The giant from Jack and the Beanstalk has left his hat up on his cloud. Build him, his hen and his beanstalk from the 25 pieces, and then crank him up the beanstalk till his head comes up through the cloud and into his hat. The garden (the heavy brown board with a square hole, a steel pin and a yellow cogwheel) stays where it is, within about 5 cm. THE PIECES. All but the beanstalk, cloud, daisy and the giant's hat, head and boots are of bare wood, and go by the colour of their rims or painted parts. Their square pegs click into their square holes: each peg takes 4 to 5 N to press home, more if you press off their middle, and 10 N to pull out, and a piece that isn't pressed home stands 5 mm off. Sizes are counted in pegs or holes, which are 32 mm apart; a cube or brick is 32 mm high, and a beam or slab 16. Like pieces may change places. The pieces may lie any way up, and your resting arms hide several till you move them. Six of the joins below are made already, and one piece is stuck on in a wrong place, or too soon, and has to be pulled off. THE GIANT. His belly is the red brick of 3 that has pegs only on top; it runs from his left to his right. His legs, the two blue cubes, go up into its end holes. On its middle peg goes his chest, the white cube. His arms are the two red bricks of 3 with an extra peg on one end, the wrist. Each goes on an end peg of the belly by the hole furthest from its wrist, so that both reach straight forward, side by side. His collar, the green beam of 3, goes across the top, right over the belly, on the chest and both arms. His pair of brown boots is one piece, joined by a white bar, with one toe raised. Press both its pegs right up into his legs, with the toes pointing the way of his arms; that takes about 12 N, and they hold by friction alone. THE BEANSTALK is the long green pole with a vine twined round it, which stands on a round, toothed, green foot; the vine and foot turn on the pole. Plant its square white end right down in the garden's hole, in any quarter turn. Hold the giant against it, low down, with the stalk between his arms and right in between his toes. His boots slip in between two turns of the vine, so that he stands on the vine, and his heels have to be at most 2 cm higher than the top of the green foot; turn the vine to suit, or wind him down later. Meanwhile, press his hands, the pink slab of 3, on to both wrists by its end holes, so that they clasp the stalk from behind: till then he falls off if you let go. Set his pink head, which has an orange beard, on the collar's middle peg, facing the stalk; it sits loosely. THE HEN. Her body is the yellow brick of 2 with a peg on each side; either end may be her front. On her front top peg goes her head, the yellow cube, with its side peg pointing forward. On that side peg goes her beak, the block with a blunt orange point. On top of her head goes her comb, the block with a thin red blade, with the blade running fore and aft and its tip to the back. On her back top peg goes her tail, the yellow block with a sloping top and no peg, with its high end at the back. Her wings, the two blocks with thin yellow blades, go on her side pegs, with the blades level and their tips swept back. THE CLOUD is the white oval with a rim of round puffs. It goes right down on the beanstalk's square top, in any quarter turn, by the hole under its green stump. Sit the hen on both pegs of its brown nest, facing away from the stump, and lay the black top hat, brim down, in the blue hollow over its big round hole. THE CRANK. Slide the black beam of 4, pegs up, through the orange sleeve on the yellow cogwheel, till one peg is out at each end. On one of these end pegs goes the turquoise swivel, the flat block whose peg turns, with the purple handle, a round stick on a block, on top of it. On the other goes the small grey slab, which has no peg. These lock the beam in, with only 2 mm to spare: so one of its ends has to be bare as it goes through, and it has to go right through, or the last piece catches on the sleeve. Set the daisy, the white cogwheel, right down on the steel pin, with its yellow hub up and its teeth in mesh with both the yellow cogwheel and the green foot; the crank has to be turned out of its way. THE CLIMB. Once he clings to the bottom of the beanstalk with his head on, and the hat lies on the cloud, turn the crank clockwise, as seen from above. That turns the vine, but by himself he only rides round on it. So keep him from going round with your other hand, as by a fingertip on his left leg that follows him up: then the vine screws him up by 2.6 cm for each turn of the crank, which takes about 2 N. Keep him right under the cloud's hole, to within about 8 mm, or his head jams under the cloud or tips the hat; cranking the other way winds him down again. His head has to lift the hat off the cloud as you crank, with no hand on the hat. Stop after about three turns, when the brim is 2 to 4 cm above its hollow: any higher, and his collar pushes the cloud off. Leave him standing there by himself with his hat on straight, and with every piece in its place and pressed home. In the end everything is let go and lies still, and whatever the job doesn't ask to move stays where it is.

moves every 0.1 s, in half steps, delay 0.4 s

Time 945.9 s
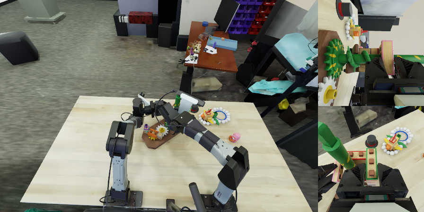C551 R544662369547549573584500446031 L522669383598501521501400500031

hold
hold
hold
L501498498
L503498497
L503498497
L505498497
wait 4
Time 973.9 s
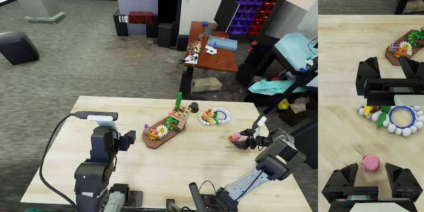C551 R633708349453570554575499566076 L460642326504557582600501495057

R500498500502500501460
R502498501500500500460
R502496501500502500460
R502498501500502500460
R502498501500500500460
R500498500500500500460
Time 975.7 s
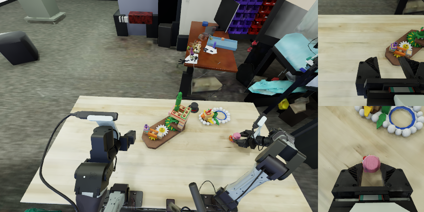C551 R633708350453570554575499566045 L460642326504557582600501495057

R493464490491502502490 L582484548502522449500
R486446482481506503490 L638464570505538416500
R472428490474508495490 L655464577498542402500
R455420498468510489490 L650472571491540400500
R423406508468510481490 L636488557479538405500
R408392516471512477490 L629502544469538410500
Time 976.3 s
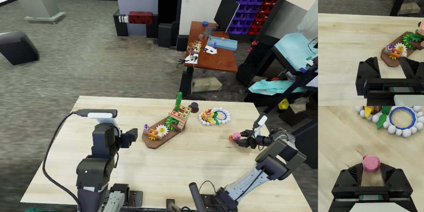C551 R632706349452570553575501566045 L465642330513556582599490491057

R400386509476518475490 L619502527462540414500
R403388504478524473490 L612500517459542418500
R410394496485532473490 L597508509453542424500
R417394491489536472490 L589516502449542430500
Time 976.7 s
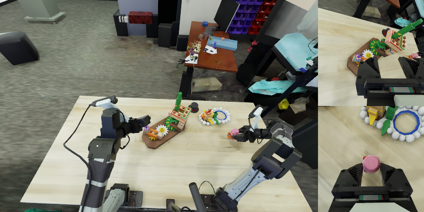C551 R624697352455578543576508565046 L485641344550547573581446479057

R424392495499540473490 L573530500446534439500
R429388503508542473490 L558542500446528449500
R429388524517546478490 L538542498454520464500
R428388542522548481490 L526540497463512475500
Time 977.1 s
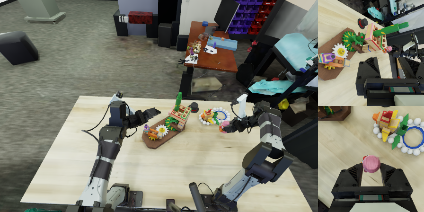C551 R604681355465586536579506561046 L500642350576536554551416483057

R425390560528548489490 L515526490477508485500
R423392566533550495490 L510516486486508492500
R420394565537550502490 L506512487491508493500
R417398566537550508490 L506514487491506495500
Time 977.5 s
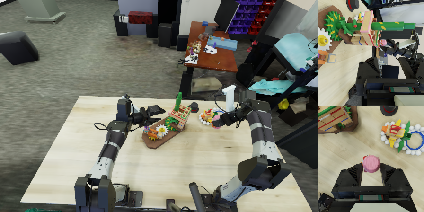C551 R586666355478589539585499552046 L507648353588528538530405501057

R406392567541544516490 L505514489493506496500
R399384571547538524490 L503514488493506496500
R404398560545530525490 L503514488492506498500
R415410553544524527490 L503516488492506498500
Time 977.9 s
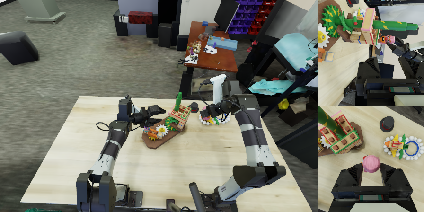C551 R567652361485585551592493539046 L508649352590526535526404505057

R453450543532520519490 L503516488492504498500
R484482535523518513490 L503516488492504498500
R508496525517518505490 L503516488492504498500
R516484517520516503490 L503516488492504498500
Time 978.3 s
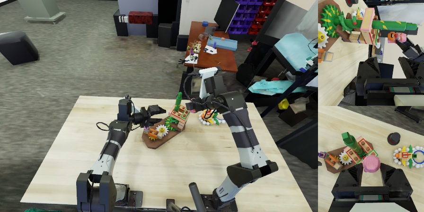C551 R547641365482577562595498530046 L509649352590526535526404504057

R517452521528514504490 L503516488492504498500
R516434523532512505490 L503516488492504498500
R514430525532510505490 L503514490494504498500
R514436525530510504490 L502508494
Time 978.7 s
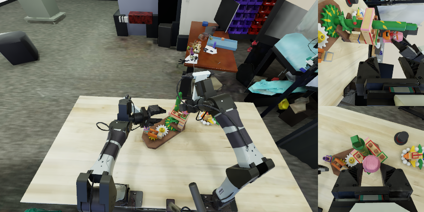C551 R541648366482578560596502527046 L509649352590526535526404505057

R514440525528510504490 L501504496
R514442525528510504490 L501504498
R514442525528510504490 L501504498
R514442523528510504490 L500504500
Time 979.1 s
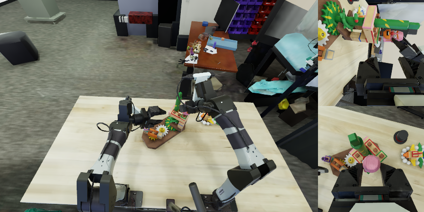C551 R542648366482577561597502526046 L509650351591526533525403507057

R514442523528510504490 L500504500
R514442523528510504490 L500504500
R514440523528510504490 L500504500
R514440525528510504490 L500504500
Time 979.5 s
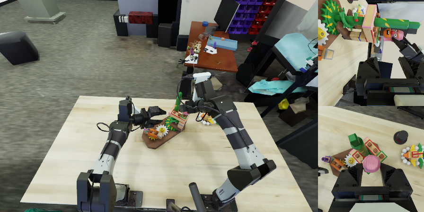C551 R542648366482577561597502526046 L509650351591526533525403507057

R514440523526510503490 L500504500
R514440523526510503490 L500504500
R514440523528510504490
R514440523528510504490
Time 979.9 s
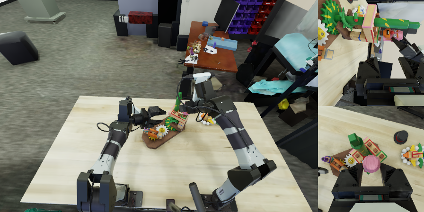C551 R542648366482577561597502526046 L509650351591526533525403507057

R514440523526510503490
R514440523526510503490
R514440523526510503490
R514440523526510503490
R514440523526510503490
R511442522526508503490
R507450521524506505490
R501468517516504502490
R500488516510502503490
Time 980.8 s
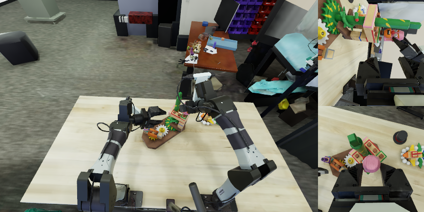C551 R542648366483577562597502525046 L509651351591526533525403507057

R498500516
R498500516
R496500513
R494500513
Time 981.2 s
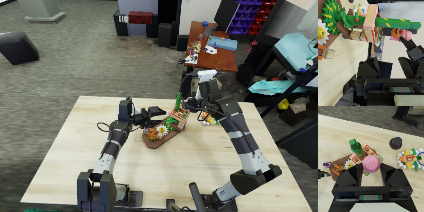C551 R544641367483571569597501523046 L509651351591526533525403507057

R495504519506500502490
R495508526508502502490
R494512528512502503490
R494510529515502504490
R496508522513502504490
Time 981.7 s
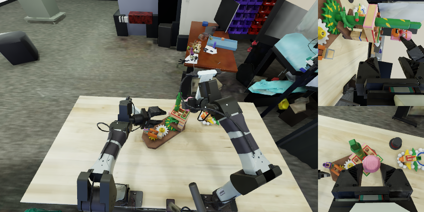C551 R544641367484570569597501523046 L509651351591526533525403507057

R497502518513502504490
R498500514512502503490
R499502510508502502490
R499500512508502502490
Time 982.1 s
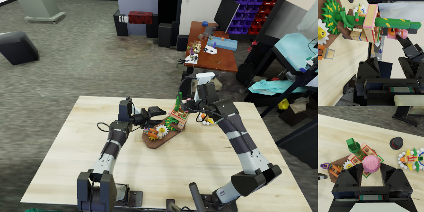C551 R543646368484570569597501522046 L509651351591526533525403507057

R499502510506502502490
R500506506
R501508504502500501490
R500504506
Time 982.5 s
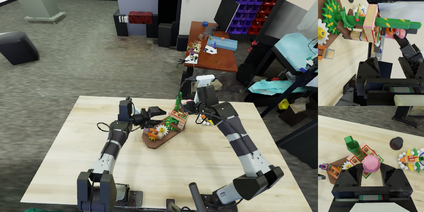C551 R544647368484569570598501522046 L509651351591526533525403507057

R500500508
R498500508
R498500508
R498500508
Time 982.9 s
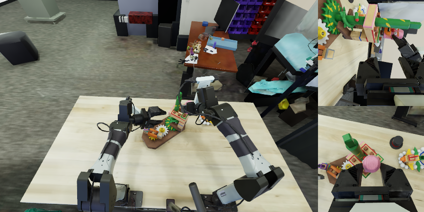C551 R544649368484570570598501521046 L509651351591526533525403507057

R498500508
R498500508
R498498506
R499496504
R499496504
R499494502
R499496502
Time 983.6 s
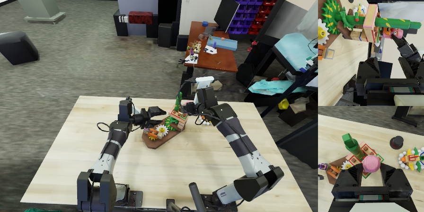C551 R544649368484569570598501521046 L509651351591526533525403507057

R499496502
R499496502
R499496502
R499496502
R499496502
R499496502
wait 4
R501500498
R501502498
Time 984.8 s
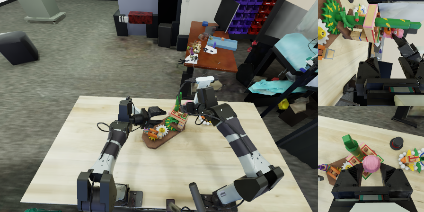C551 R544649369484569571598501521046 L509651351591526533525403507057

R501504498
R501508498498500499490
R501510498
R501510498
R502510499
R501510498
R501508498
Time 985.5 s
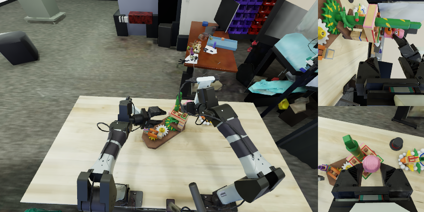C551 R544649369484568572598501521046 L509651351591526533525403507057

R501508498
R501508498
R501508498
R501508498
R500506500
R500504500
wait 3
R498502499
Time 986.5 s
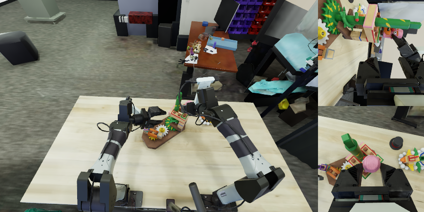C551 R544650368484569571598501521046 L509651351591526533525403507057

hold
R499502498
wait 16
R501502498
R501502498
hold
hold
hold
hold
hold
hold
R501500498498500499490
R498502499
R498502499
R497504503
R498504506
R498506506498500499490
R498510506
R496512505
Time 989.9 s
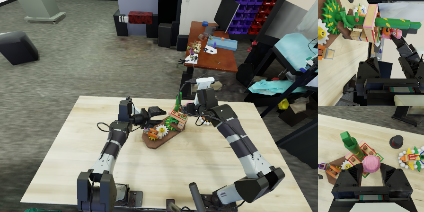C551 R544650368484570570598501521046 L509651351591526533525403507057

R496516505496500499490
R496518507
R498520508494500498490
R498520508494500498490
R498520508494500498490
R496520507494500498490
R496520507
R496520507
R498520508
R498520508
R498518506
R499516504
R499516504
R499516504
R497516503
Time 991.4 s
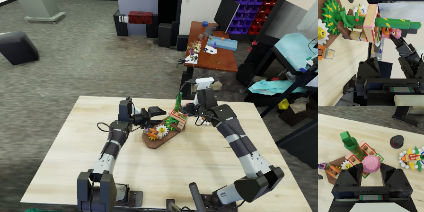C551 R544651368484570570598501521046 L509651351591526533525403507057

R499514504
hold
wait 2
R498500499 L492500498
R498498499 L485498496
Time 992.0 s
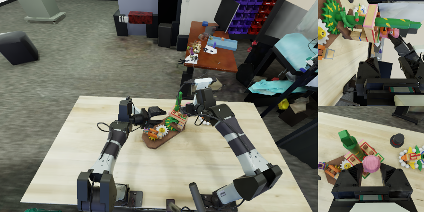C551 R544653368485571568598500521046 L509651351591526533525403507057

R500496500 L471498469492506498500
R500496500 L457500446485512496500
R500494500500500500514 L445486453492508498500
R500494500500500500512 L441472465502504499500
R500494500500500500528 L455470477508500500500
R500494500500500500517 L466474482510500501500
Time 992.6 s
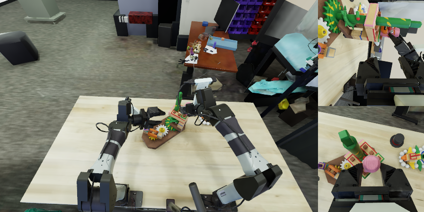C551 R544653368485571568598500521046 L507651350591526531525404509057

R502496494500500500509 L485484481
R505498491496500499500 L493484481
R509494476494500498500 L498486485
R513486462493502496500 L499486487
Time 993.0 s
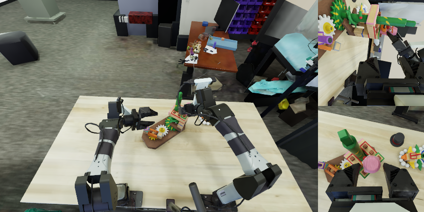C551 R544654368485572568598500521069 L497649348591527532525404509057

R515470446492500498500 L499484489
R519450433494500500500 L499486489
R538454432489506503500 L499486489
R557462431482510503500 L499486489
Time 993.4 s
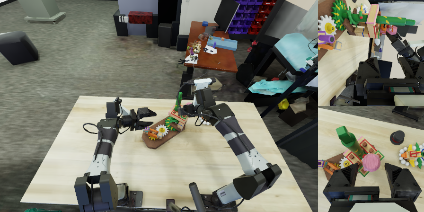C551 R545655367486574565598500521073 L496649347591527532526404508057

R590492438472522503500 L499486489
R618520444462532502500 L499486489
R632538452458538503500 L499486489
R629544461458540503500 L499486489
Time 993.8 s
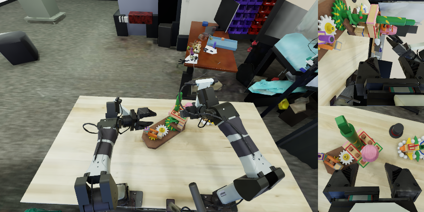C551 R548652360487579560598500521073 L496649347591527532526404508057

R621546490468538503500 L499486489
R617542514478536504500 L498488491
R605544546489530503500 L500492494
R597548571496526501500 L499496498
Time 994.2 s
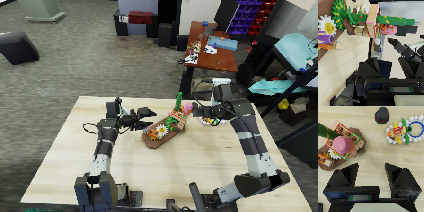C551 R567653355496587550600503503073 L496649347591527532525404508057

R586558584501520498493
R586562595505518497493
R593564592507516496492
R601562593510518494495
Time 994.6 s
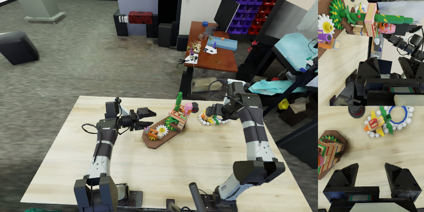C551 R588661359505592538598503481073 L496647346591526532525403507057

R607566586510516493494
R608568580510516493500
R613574571509516490495
R616578561507516490500
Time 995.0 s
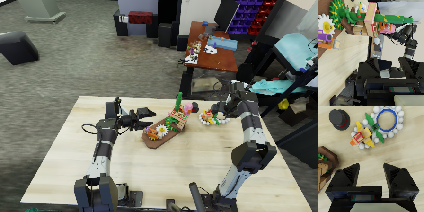C551 R602674371509593535595503470064 L496647346591526532525403507057

R611578548505516491500
R605580534502514492500
R581560523500510494500
R560542515499506496500
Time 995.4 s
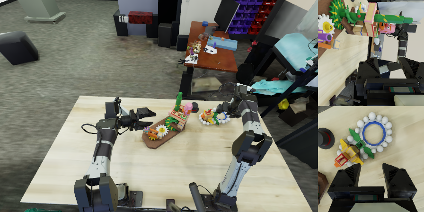C551 R618688381513593535592502460058 L496647346591526532525403507057

R534516512
R520500510504500495500
R509494507
R507494504
